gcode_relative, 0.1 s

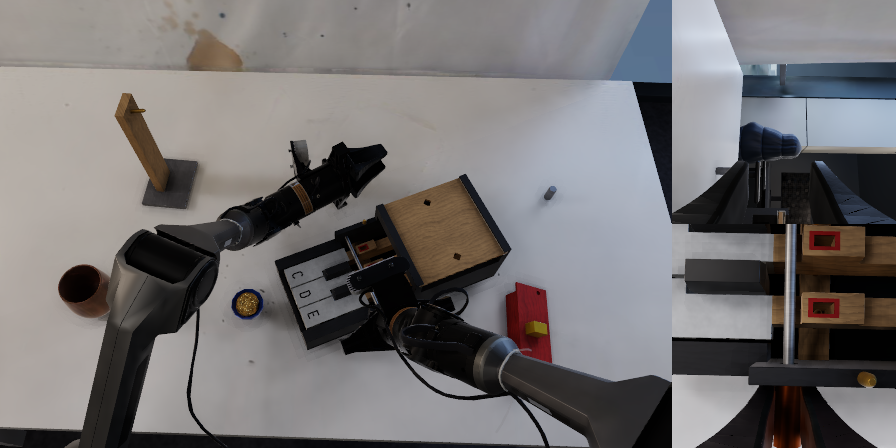R 248 -57 78, 38 16 -91, 41 -91 1, 13. L 508 -42 118, 54 -84 0, 0 -1 100, 33. Camera -7 6 875, 46 2 -89, 3 -100 0

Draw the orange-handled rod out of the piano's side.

T1 G91 G1 X-13.1 Y-5.7 Z-0.5 A0.0 B0.0 C0.0 S5.3
T2 G91 G1 X0.0 Y0.0 Z0.0 A0.0 B0.0 C0.0 S32.1
